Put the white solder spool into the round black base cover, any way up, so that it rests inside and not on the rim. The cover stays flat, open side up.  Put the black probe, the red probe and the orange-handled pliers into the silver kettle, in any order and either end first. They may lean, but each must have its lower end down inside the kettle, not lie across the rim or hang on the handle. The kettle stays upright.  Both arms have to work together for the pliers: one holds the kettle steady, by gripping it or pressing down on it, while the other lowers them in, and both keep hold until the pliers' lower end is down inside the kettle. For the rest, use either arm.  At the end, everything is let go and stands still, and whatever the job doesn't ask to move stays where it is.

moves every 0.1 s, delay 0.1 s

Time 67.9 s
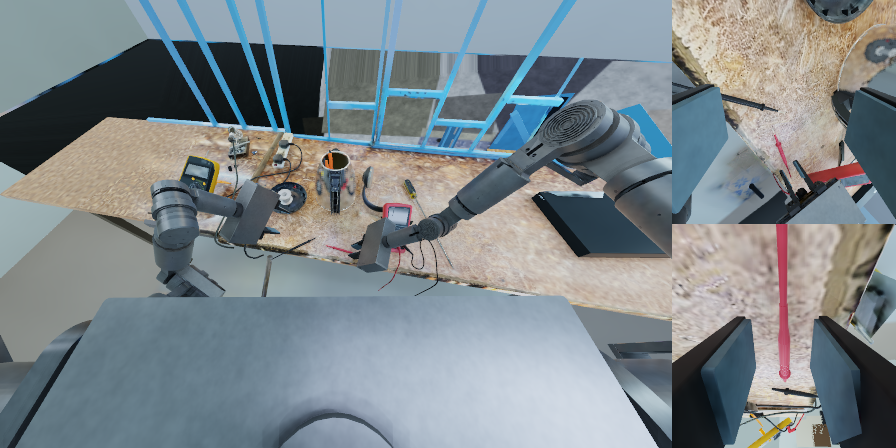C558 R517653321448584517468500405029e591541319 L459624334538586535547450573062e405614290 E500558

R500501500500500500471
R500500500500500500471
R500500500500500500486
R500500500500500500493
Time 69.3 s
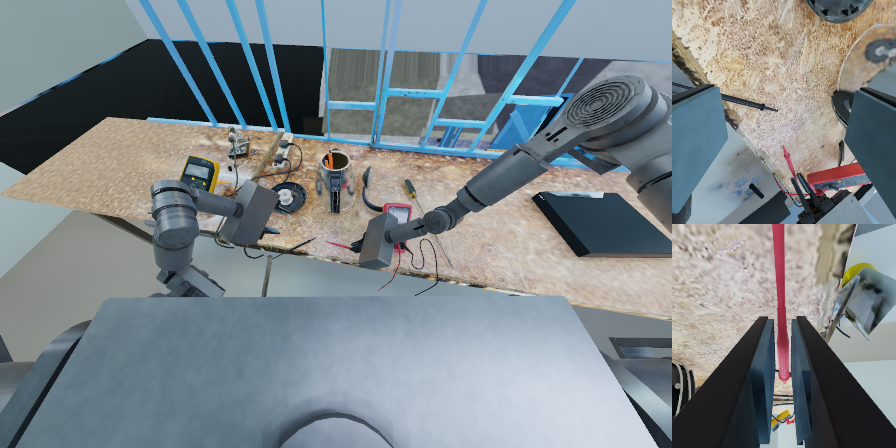C558 R517645321448584517469500405007e591533318 L459624334538586535547450573062e405614290 E500558

R500498501
hold
hold
R497497501501497500493e499498500
R489490505505490500493e499495499
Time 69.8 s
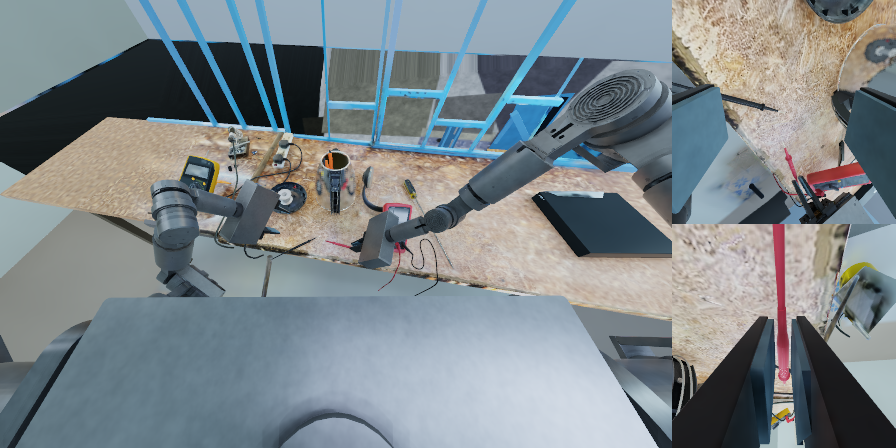C558 R517644320448584516470500405007e591531317 L459624334538586535547450573062e405614290 E500558

R479480511511482500493e498491497
R473470517517474499493e497486496
R471463523523468497493e496483495
R474459530527466495493e496481494
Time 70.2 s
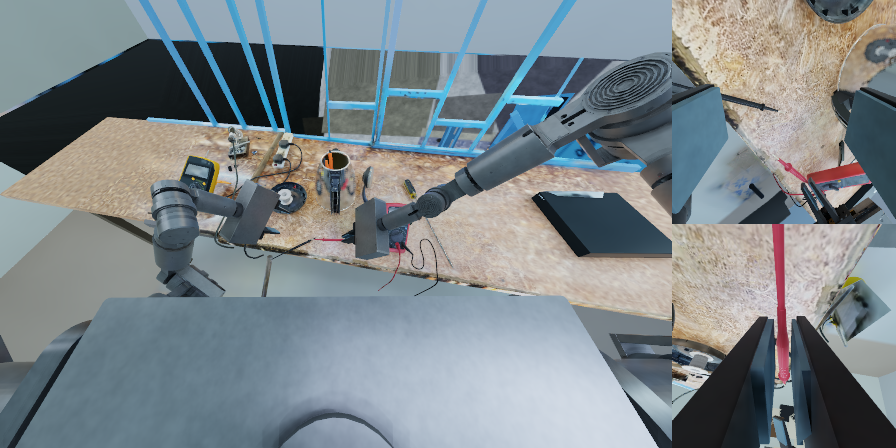C558 R508634326444582515502520402007e591527316 L459624334538586535547450573062e405614289 E500558

R478454539531466492493e497480493
R485448549535467487493e495478491
R492444556535471484493e496479490
R501440561535476482493e497480490
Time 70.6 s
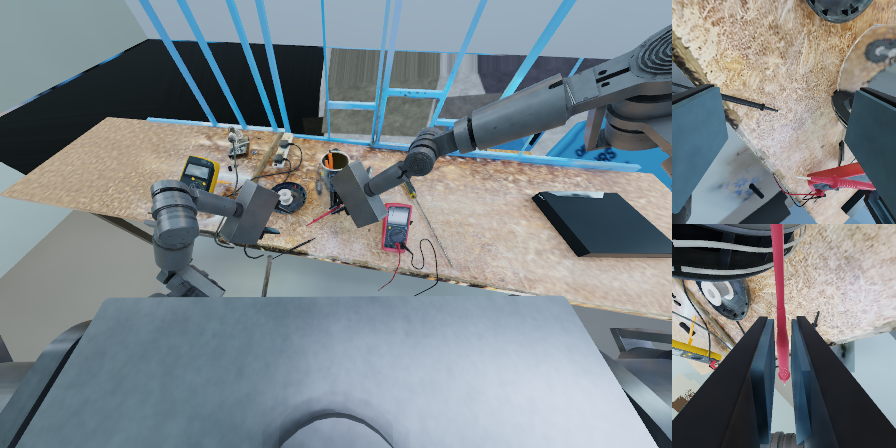C558 R501614344448581526554555436007e589518313 L459624334538586535547450573062e405614289 E500558

R507435563534481481493e497480490
R513436558530487481493e497483490
R518438552526491482493e498485491
R518445542520495484493e498488493
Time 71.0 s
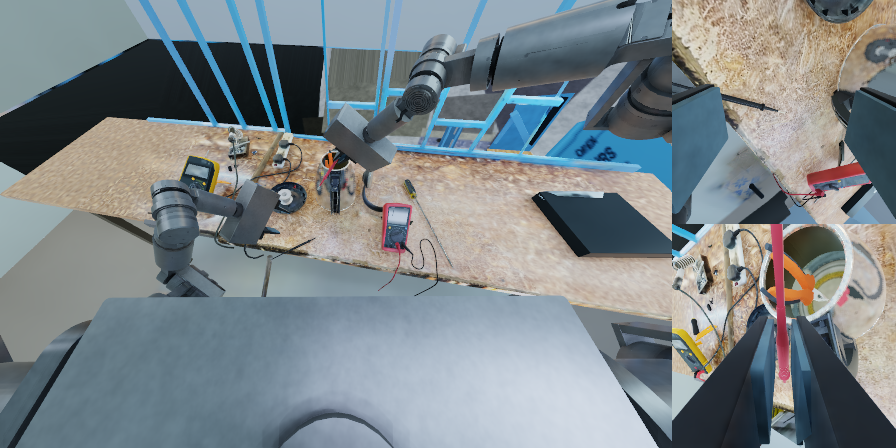C558 R505587370461576552583554483007e588511309 L459624334538586535547450573062e405614289 E500558

R515459529514498489493e498492495
R508476515508499494493e499495497
R504491506502500497493e499498499
hold
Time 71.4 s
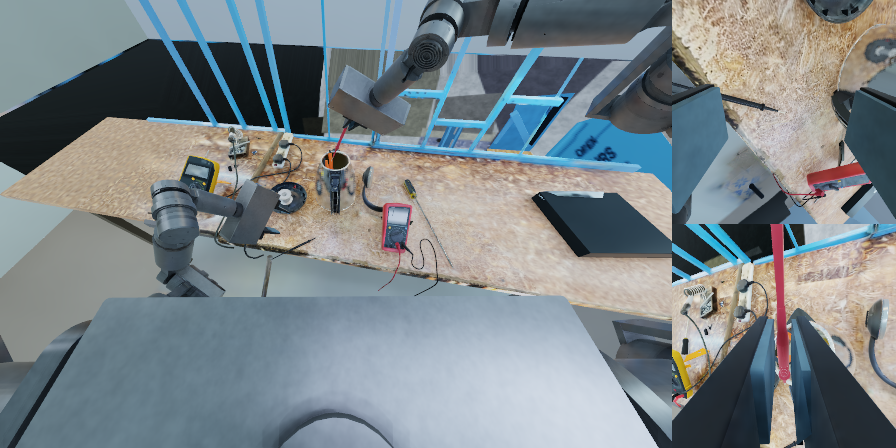C558 R511573381470571564590542495007e587507307 L459624334538586535547450573062e405614289 E500558

hold
hold
hold
R499512504502499497493e493504502
R498540515507497489493e475517506
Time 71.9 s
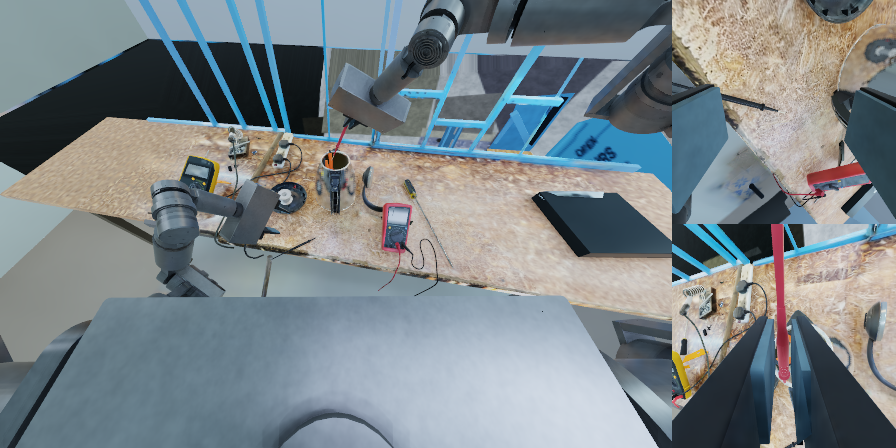C558 R511573381471571564591541495007e585509307 L459624334538586535547450573062e405614290 E500558

R494565522512493480493e456531507
R486569519514488477493e448538504
R479558510514485479493e452536499
R482534503509489487493e470524497
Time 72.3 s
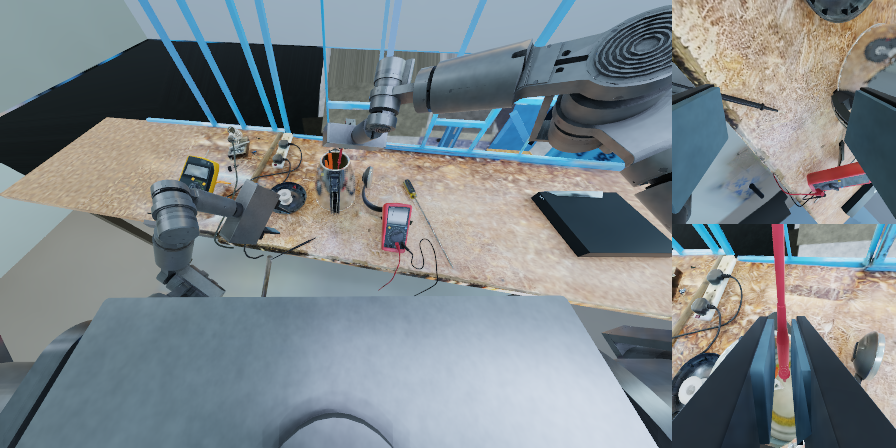C558 R507597390481564574598514513007e570519309 L459624334538586535547450573062e405614289 E500558

R491513500503496495493e487511499
R498502500
hold
hold
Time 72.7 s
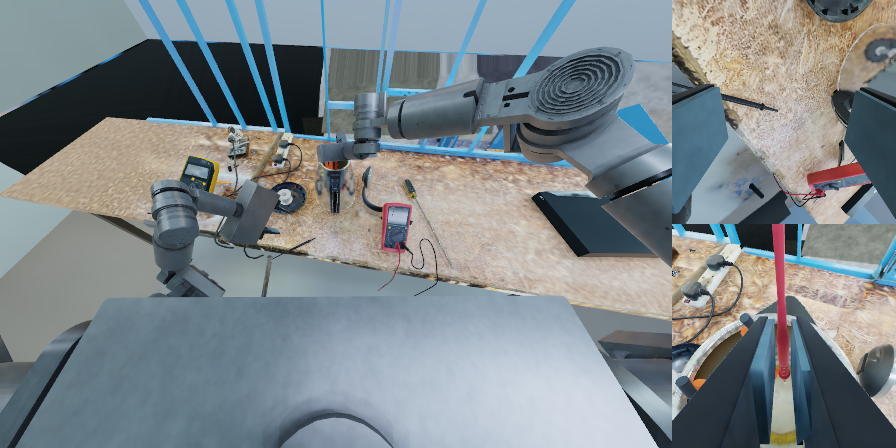C558 R503603390481562576598506520007e563525308 L459624334538586535547450573062e405614289 E500558

hold
R501506500
R502511501501499499493
R502510501
R500507500
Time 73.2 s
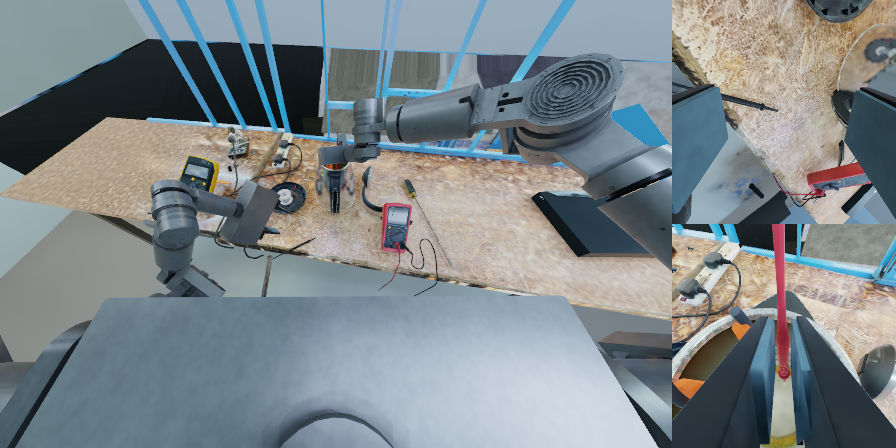C558 R504605390481561577598505521007e563526308 L459624334538586535547450573062e405614289 E500558

R500507500
R500506500e505508506
R500503500500500500514e505506505
R500502500499501501509
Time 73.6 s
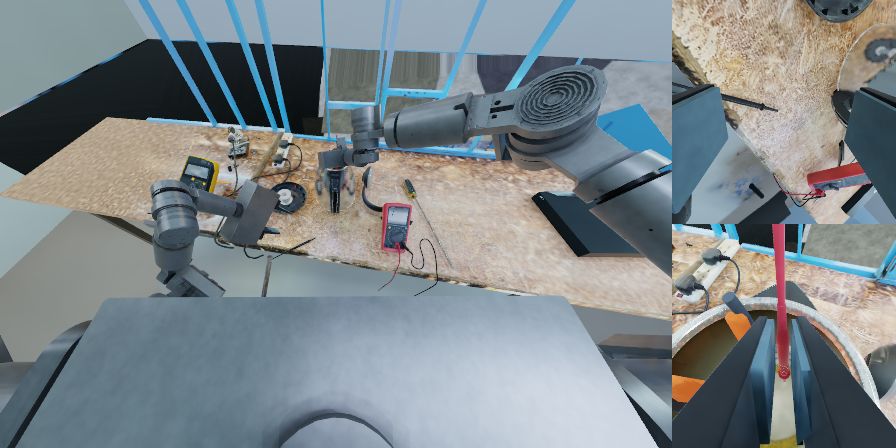C558 R504608391481561577598504522010e563528309 L459624334538586535547450573062e405614289 E500558

hold
hold
hold
hold
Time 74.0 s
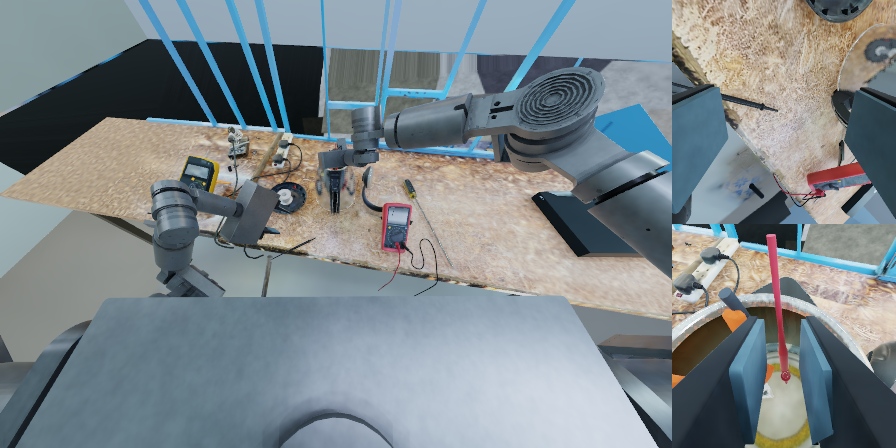C558 R504609390481561577598504521017e563529310 L459624334538586535547450573062e405614289 E500558

hold
R500494499
R500488498
R500485497
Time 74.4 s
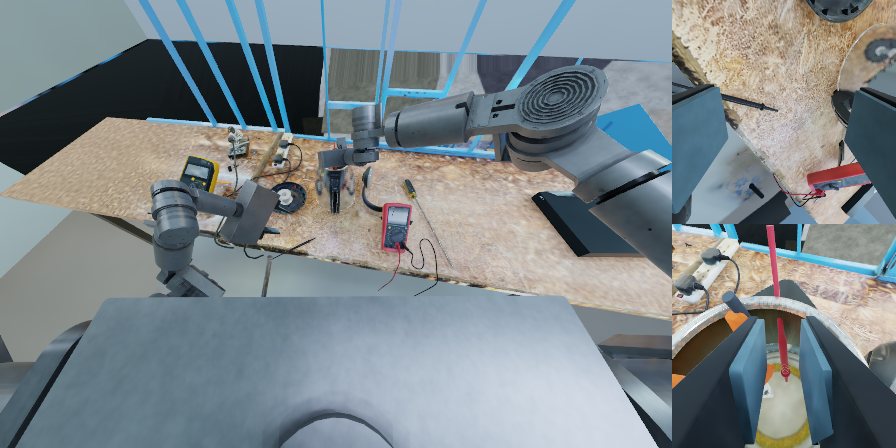C558 R504607390481561577598505521017e564528310 L459624334538586535547450573062e405614289 E500558

R501486497
R501486498e509494502
R501485498e509495502
R500486498
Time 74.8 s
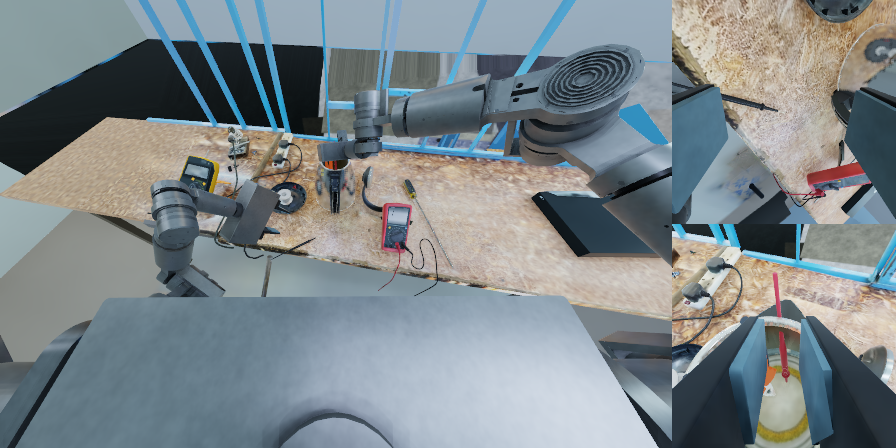C558 R504601389481561577598504521017e566524309 L459624334538586535547450573062e405614289 E500558

R500491499
R500491499500500500523
R500487500500499500523
R500492501500500500510
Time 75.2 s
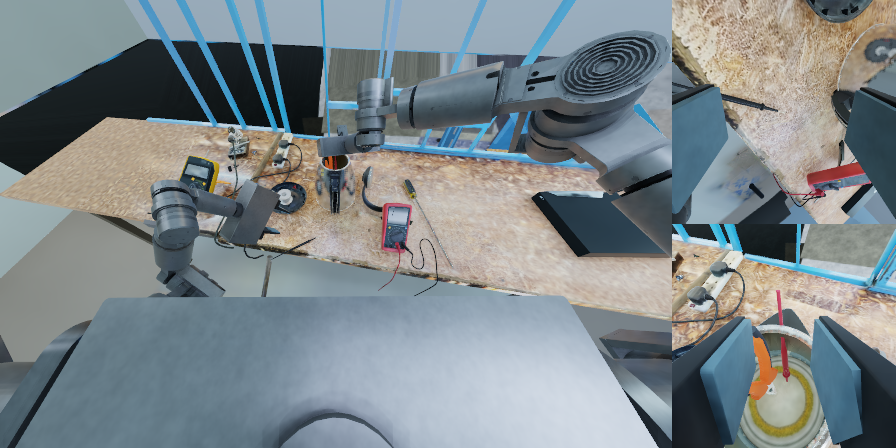C558 R504597389481561577598504521034e568522309 L459624334538586535547450573062e405614289 E500558

R500498500
hold
hold
hold
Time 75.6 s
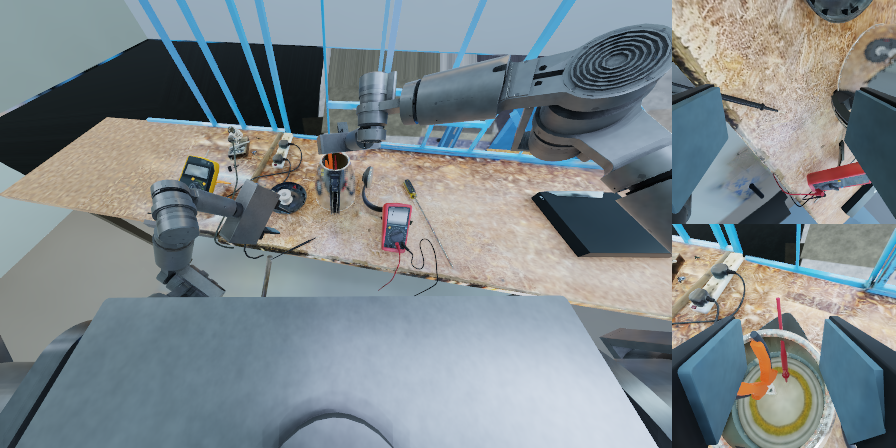C558 R504595389481562577598504521039e570521309 L459624334538586535547450573062e405614289 E500558

R528506507497506500500e514499505
R590520518489519500500e545499514
R634529517483529500500e567499517
R606523505486523500500e555500510
R546509501494509500500e525500503
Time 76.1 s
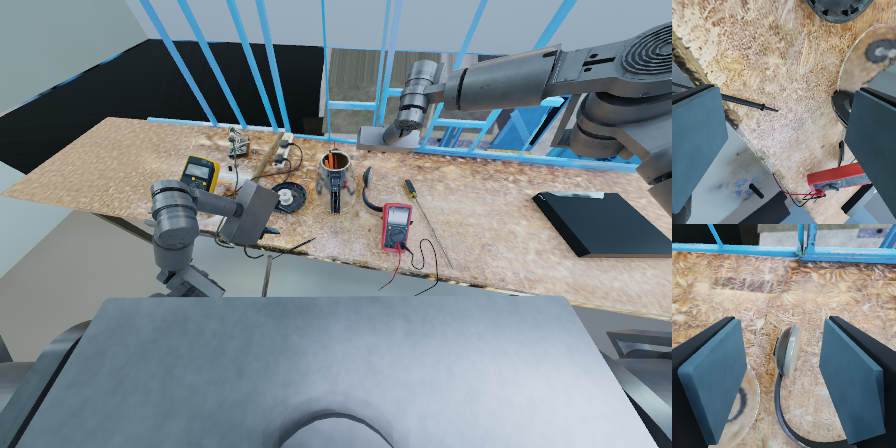C558 R542603394502574568599505491039e585521313 L460624334538586535547450573062e405614290 E500558

R508502500
hold
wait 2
L502502499498497497500e502504496
L504510495492489490500e505512484
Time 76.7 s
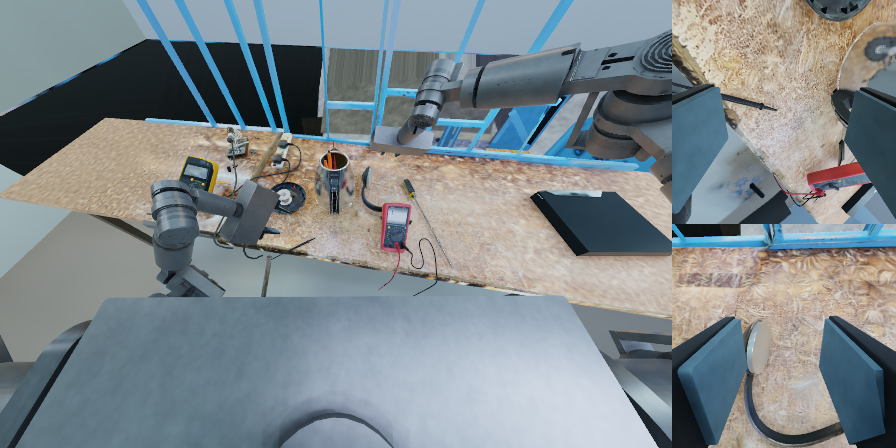C558 R549605394505576565599505486039e591521314 L460624334539585535546450573062e405616288 E500558

L506519489485479483500e508522470
L505527485480472478500e511527457
L502532482476468477500e512527449
L497536480473465478500e514524446
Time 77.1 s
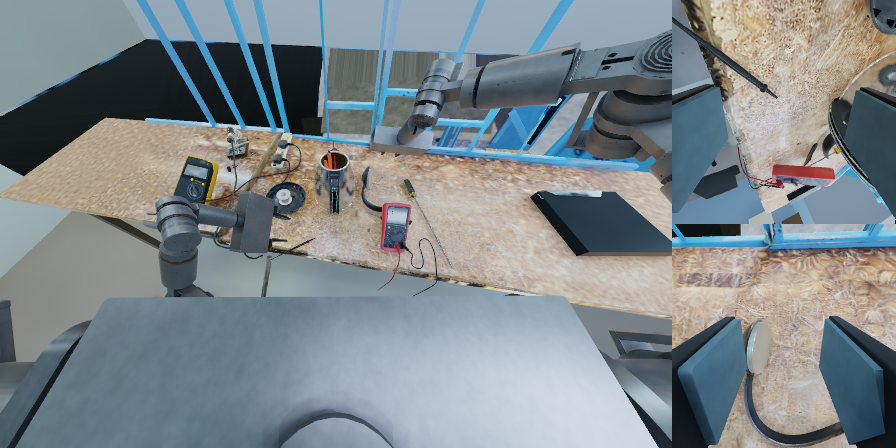C558 R549605394505576565599505486039e591521314 L462632330550581531503463593062e409624275 E500558

L493535480475467481500e513518448
L492529482480474486500e510512457
L494518488488485493500e506506475
L498508495495494498500e503502490
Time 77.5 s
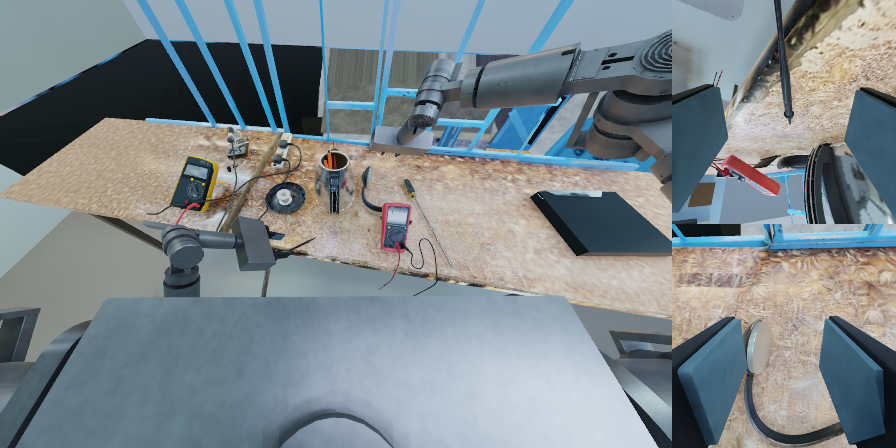C558 R549605393505576565599505486039e591521314 L459645322556577529457498590062e413631256 E500558

L500502499
hold
hold
hold
L503504502500499499466
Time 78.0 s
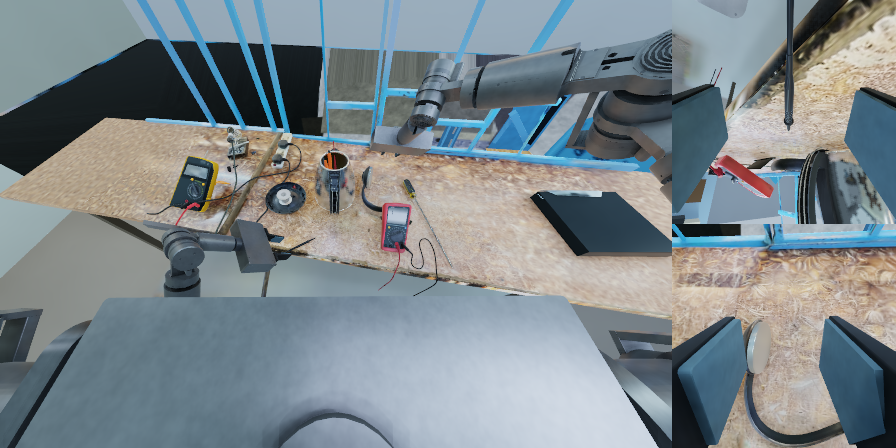C558 R549605393505576565599505486039e591521314 L459646322556578529454500589062e414631254 E500558

L507508505500498499466
L508510505500498500481
L506508503500498500495
L503509500
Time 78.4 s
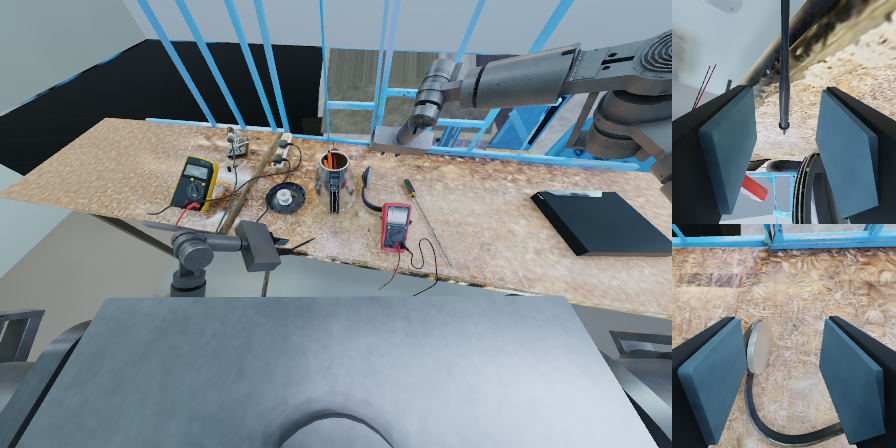C558 R549605393505576565599505486039e591521314 L461649324556577530452501588031e415631252 E500558

L501510499
L500508499
L500506500
L500503500
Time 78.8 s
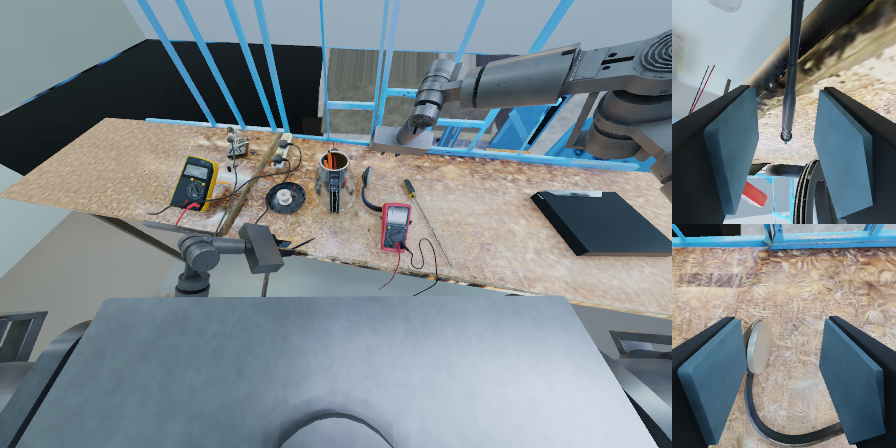C558 R549605393505576565599505486039e591521314 L462652323556577531451501587028e416632250 E500558

L500502500
L500501500500500500471
L500500500500500500471
L500500500500500500486
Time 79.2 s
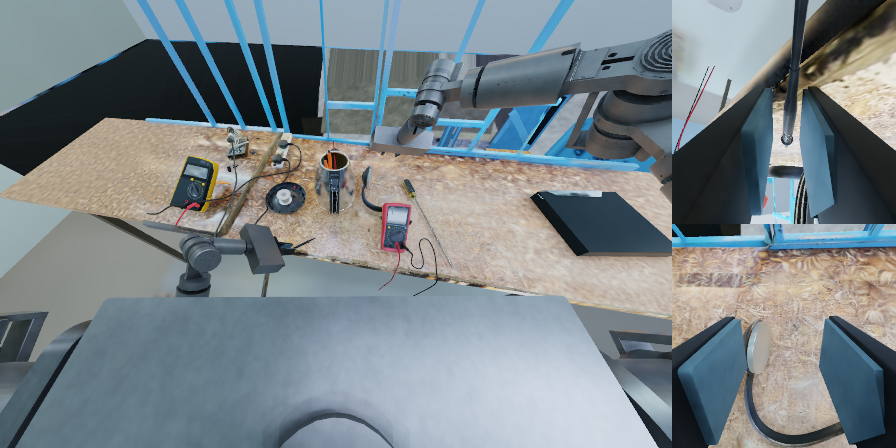C558 R549605393505576565599505486039e591521314 L463653323557577531451501587010e416632249 E500558

L500500500500500500493
L500500500500500500493
L500500500500501500493
L500494500
L500488500
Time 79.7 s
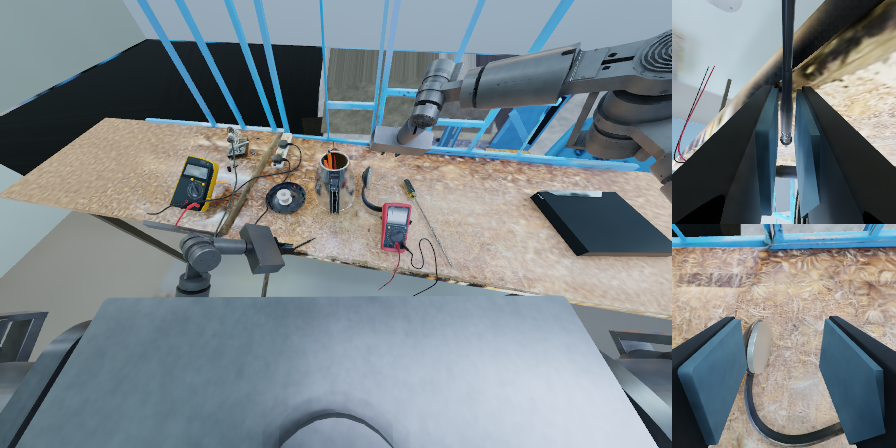C558 R549605393505576565599505486039e591521314 L462653323557577530452501588007e415632250 E500558

L500485500
L500485501
L501486501
L501485501
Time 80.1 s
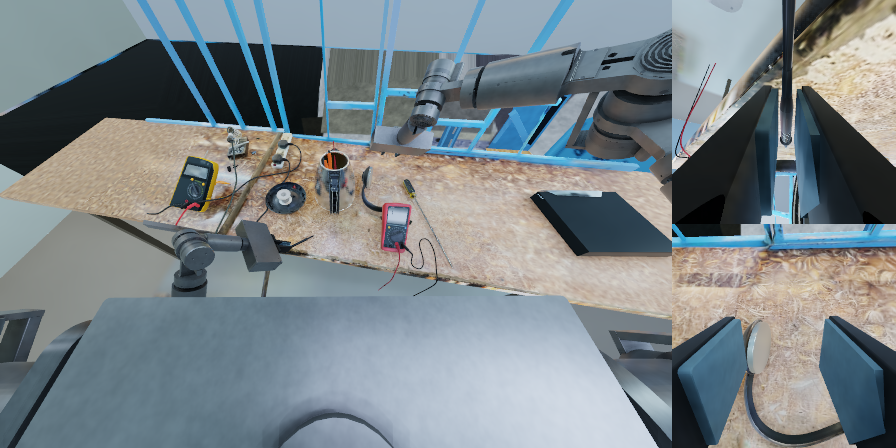C558 R549605393505576565599505486039e591521314 L462648324556577530451501587007e416631253 E500558

L500487501
L500494501
hold
hold
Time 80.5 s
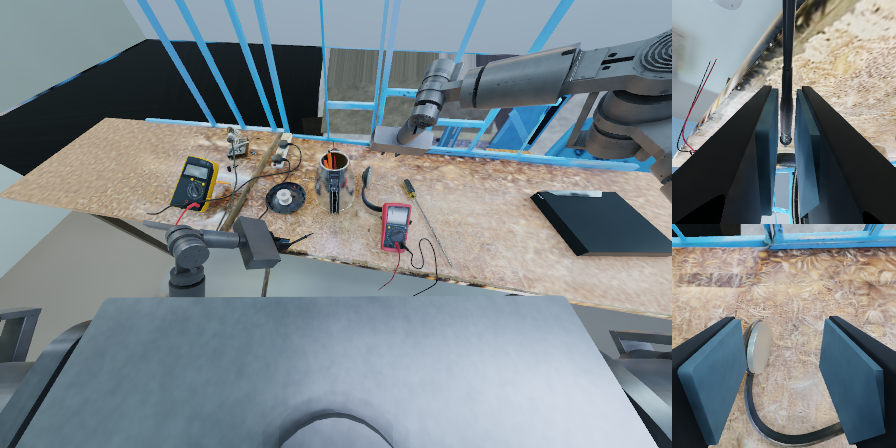C558 R549605393505576565599505486039e591521314 L462644324556577531451501587007e417631256 E500558

hold
L501499501501501500493e501500501
L504496504503503501493e500499505
L507492508506507502493e499497511
L510489512509511502493e499496516
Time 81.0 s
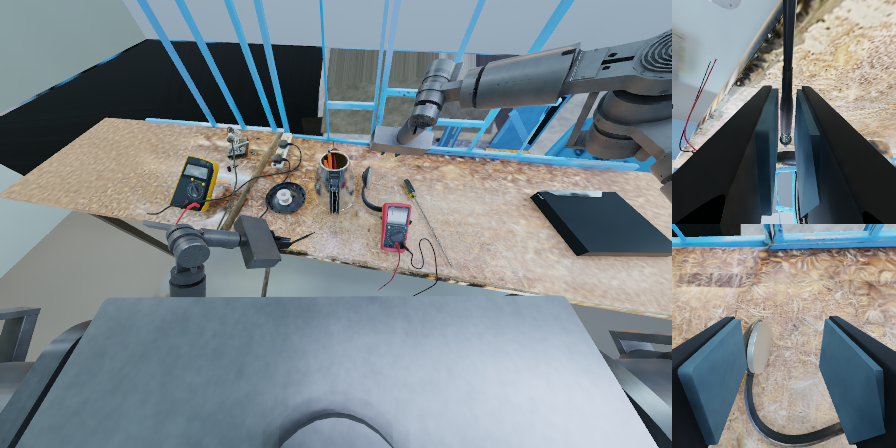C558 R549605393505576565599505486039e591521314 L463642325557576531455498589007e417630258 E500558

L514485516511514503493e499494521
L516482519514517504493e499492525
L518479521516519505493e499490527
L520476522518521506493e498487531
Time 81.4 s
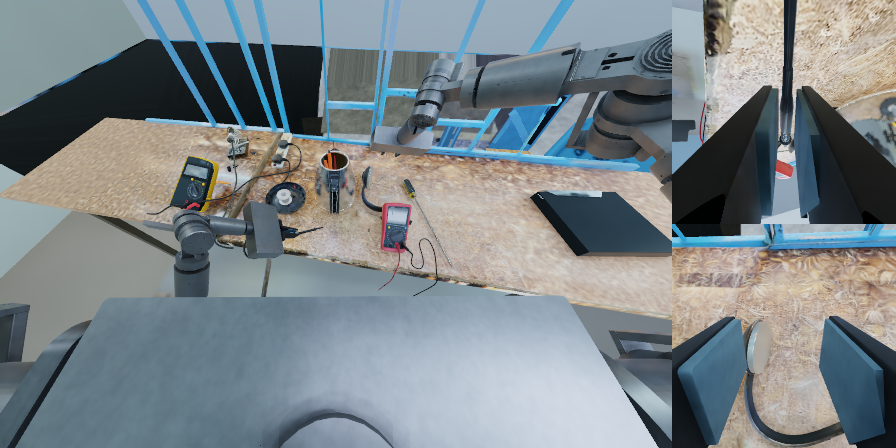C558 R549605393505576565599505486039e591521314 L469636331560574531477479595007e417627267 E500558

L520474523519522506493e497485532
L520471523521524506493e497482534
L520469523522524507493e498479535
L520468523523524508493e498475536
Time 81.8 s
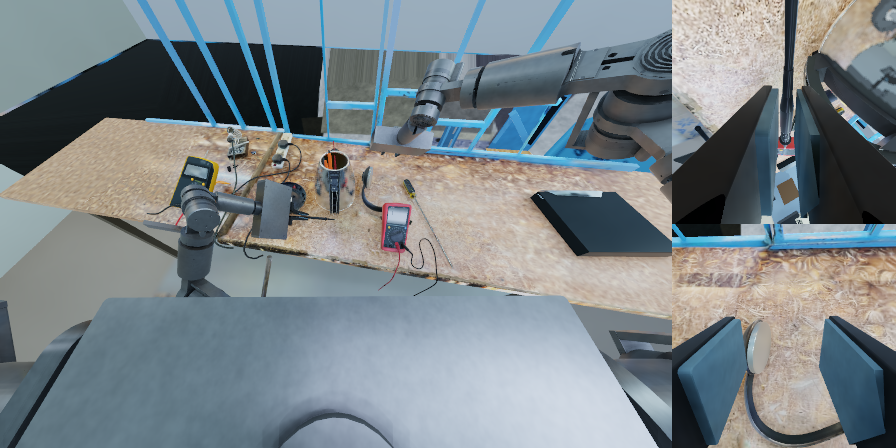C558 R549605393505576565599505486039e591521314 L478625341564570530513451586007e416620281 E500558

L519466523523525508493e498472536
L517465522523524509493e498470534
L517463521524523509493e497468533
L515464519523522508493e497467529
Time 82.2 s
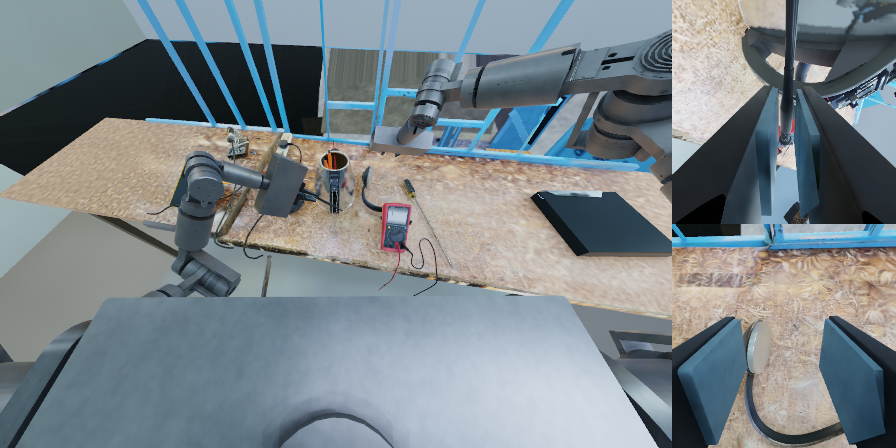C558 R549605393505576565599505486039e591521314 L487610350567568529548430553007e415609296 E500558

L513463518523522508493e497465528
L511464517522520509493e498465525
L510464516521518508493e498464522
L510464514520518507493e498464519
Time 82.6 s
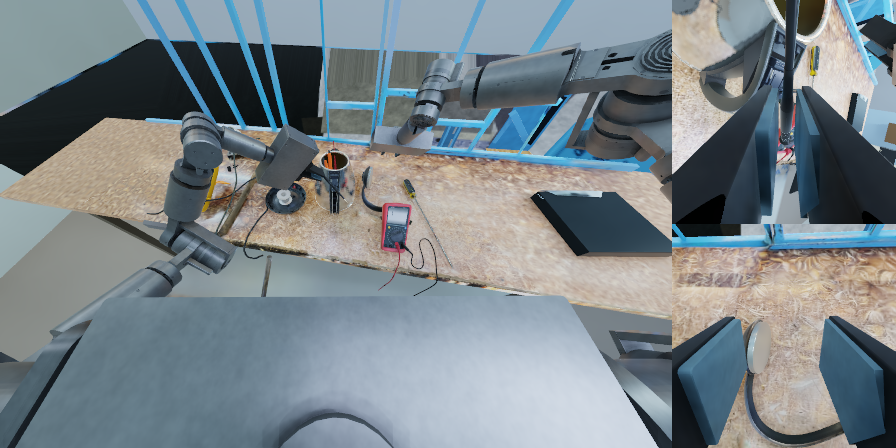C558 R549605393505576565599505486039e591521314 L492595358568567530568427508007e413594307 E500558

L507466513519516507493e498466517
L506467512518514507493e499467514
L505469510516512506493e499469511
L504473508514511505493e499474509
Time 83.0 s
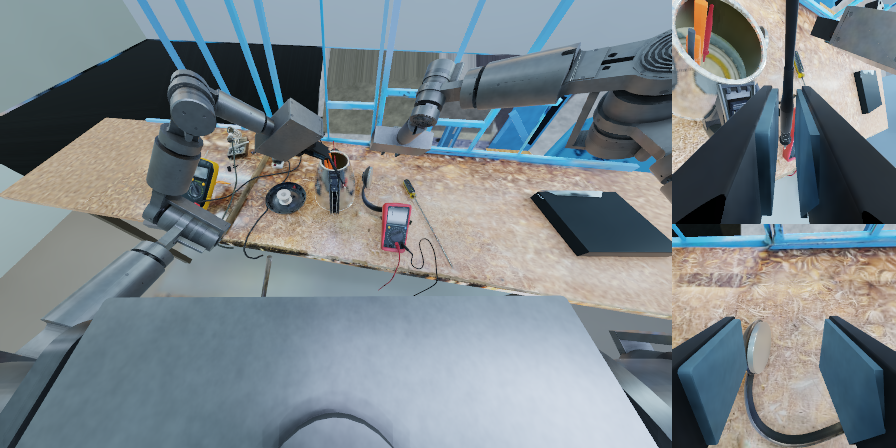C558 R549605393505576565599505486039e591521314 L496581363569565532573437472007e413581314 E500558

L503477507512509505493e499477507
L503481505509507503493e499481505
L502486504506505502493e499487503
L501492502504502501493e500492502
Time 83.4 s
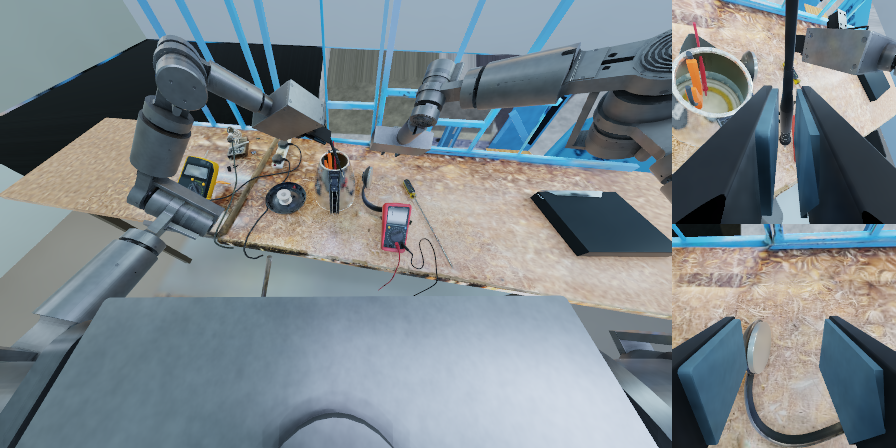C558 R549605393505576565599505486039e591521314 L497572366569564533571447454007e412572316 E500558

L500496501e500497501
hold
hold
hold
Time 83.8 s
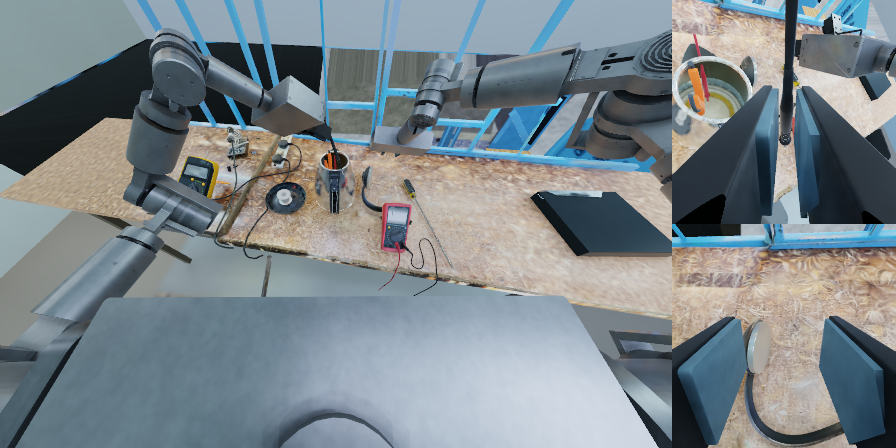C558 R549605393505576565599505486039e591521314 L497571366569564534571449452007e412570317 E500558

hold
L503501503503502503493e502495501
L508502512510506508493e504485502
L512503522517509513493e506475503
L509503529520509516493e508471503
L505500530519508516493e509472501
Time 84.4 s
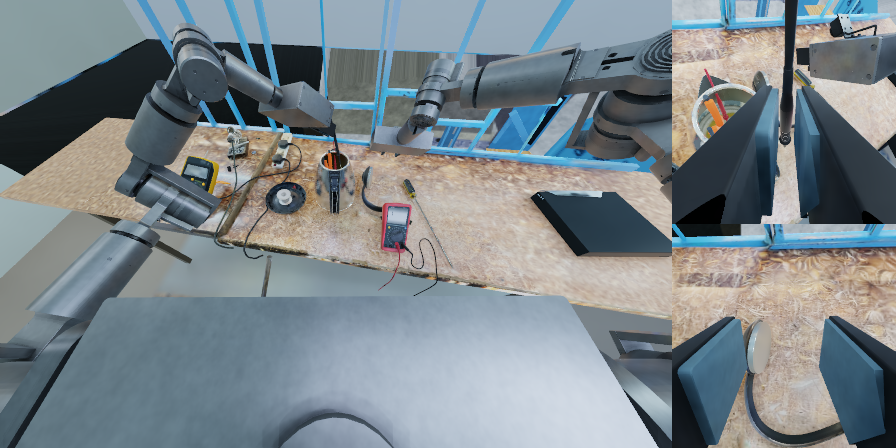C558 R549605393505576565599505486039e591521314 L500572374563567539571470437007e413564317 E500558

L501498521513505511493e506481500
L500499508505501504493e502492500
hold
hold
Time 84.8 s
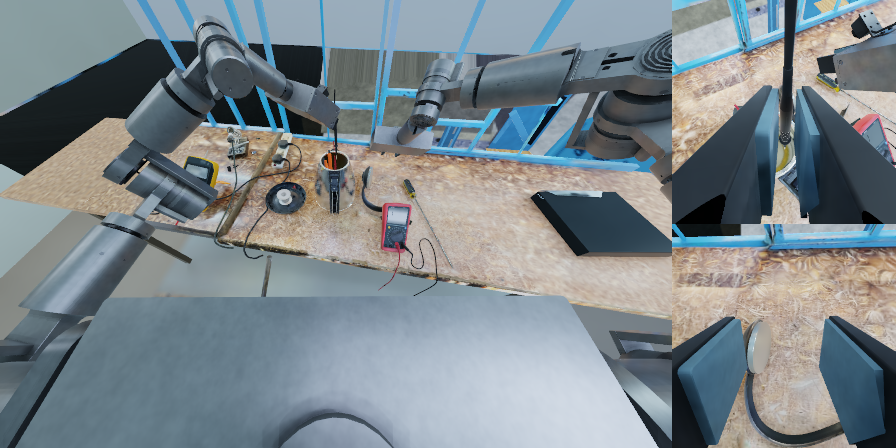C558 R549605393505576565599505486039e591521314 L501572380557568546570489430007e415558318 E500558

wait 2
L503521506501500503493e504509499
L508567516504501509493e512532495
L512602515507504513493e517549490
L511586504505505511493e513541490
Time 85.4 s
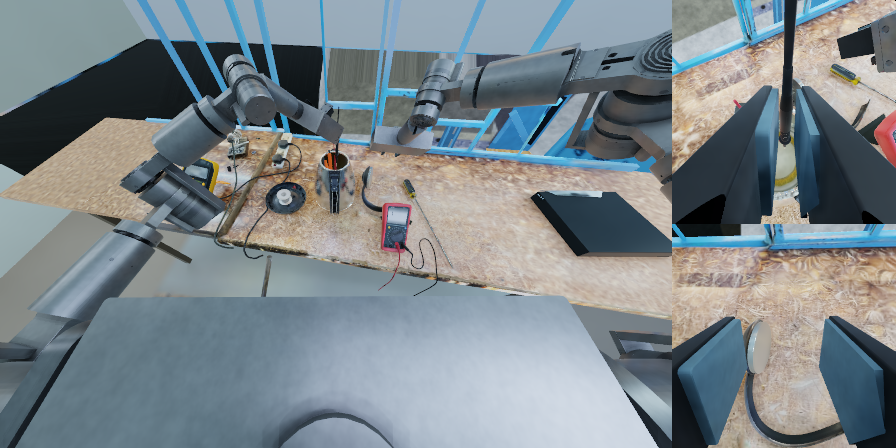C558 R549605393505576565599505486039e591521314 L503589385552570549570499428007e418564317 E500558

L505540498501502505493e506518495
L501507500
hold
hold
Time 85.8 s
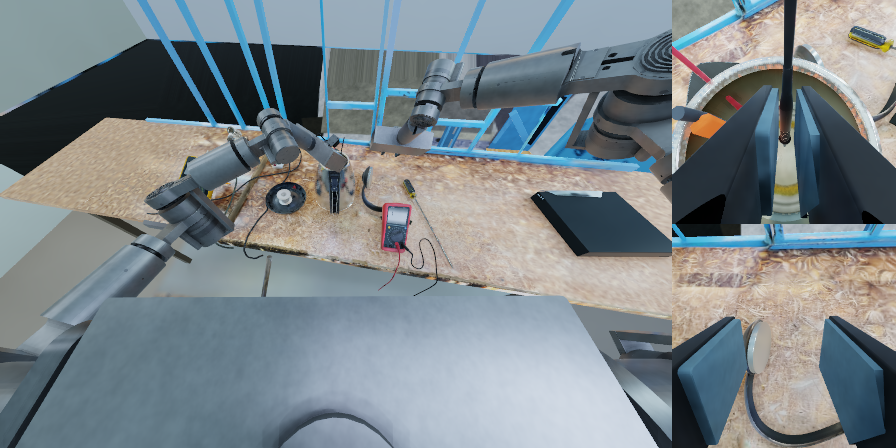C558 R549605393505576565599505486039e591521314 L505606385548572549567505426007e421573314 E500558

hold
L503504502
L506509505
L505508504
L502507501
L500507500
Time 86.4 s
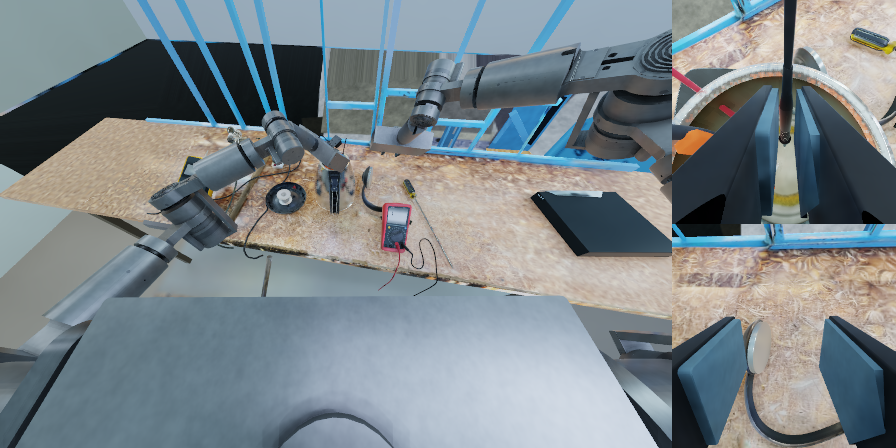C558 R549605393505576565599505486039e591521314 L507608387549572550567505426007e423573314 E500558

L500507500e494496502
L500506500e494494502
L498504501501500501514
L500501500501500500509
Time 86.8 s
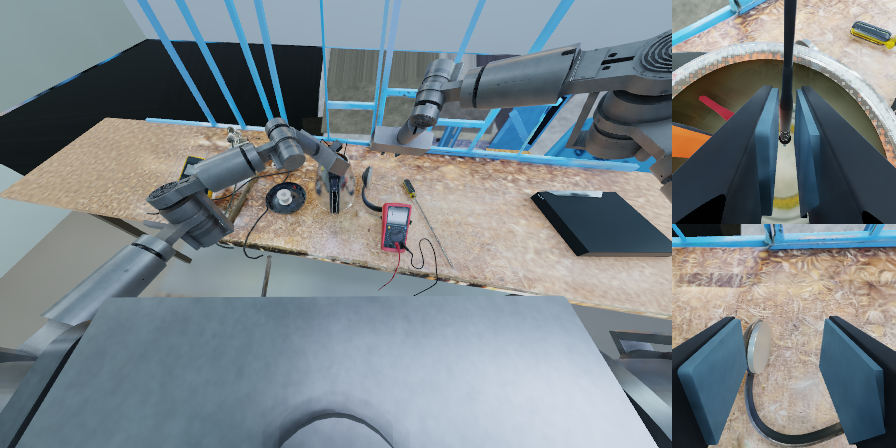C558 R549605393505576565599505486039e591521314 L507611387549572549567505426010e422573314 E500558

hold
hold
hold
hold
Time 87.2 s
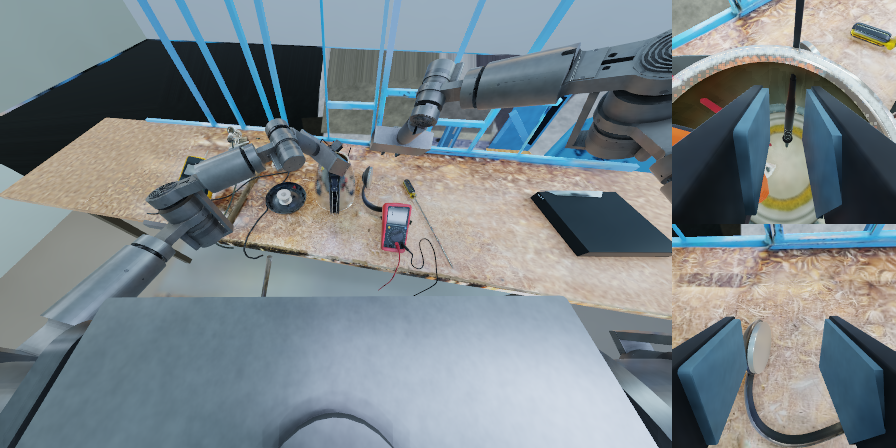C558 R549605393505576565599505486039e591521314 L507611387549572550567506426016e422573314 E500558

hold
L499494500
L498488499
L498485499
L499485499
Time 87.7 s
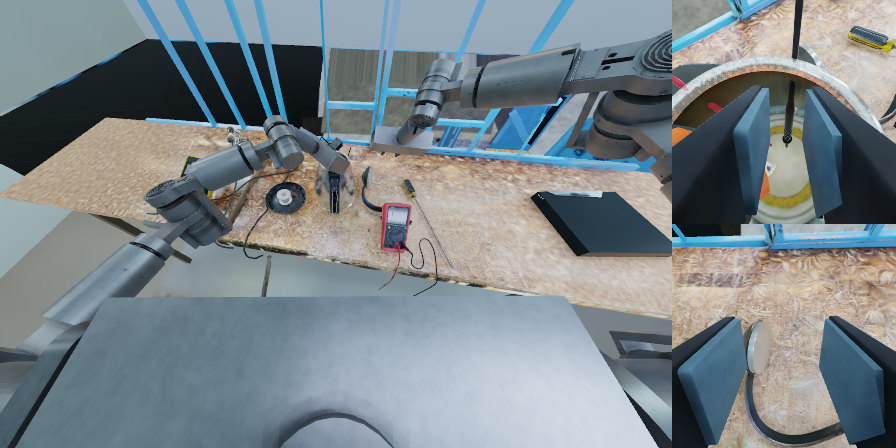C558 R549605393505576565599505486039e591521314 L507608386549571550567506426016e421571315 E500558

L499490499e496487503
L499490499e495486503
L497487500
L498485499
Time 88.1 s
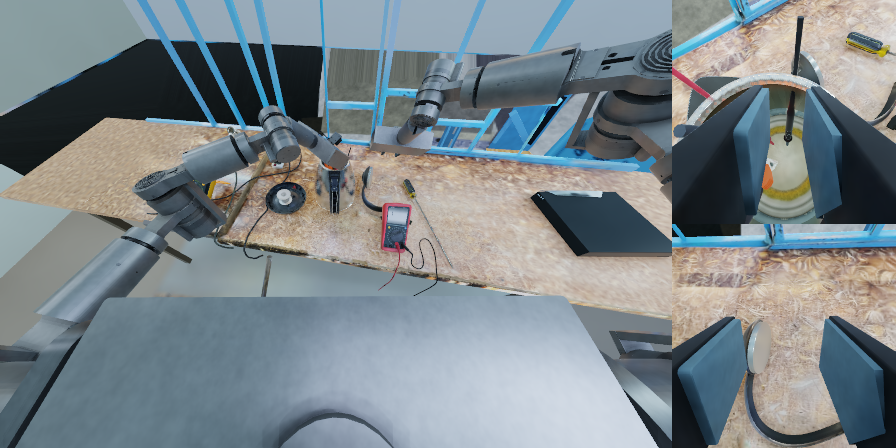C558 R549605393505576565599505486039e591521314 L507604386549572550567506426016e420567316 E500558

L498485499
L499489499
L500490500500500500523
L500487500500500500523
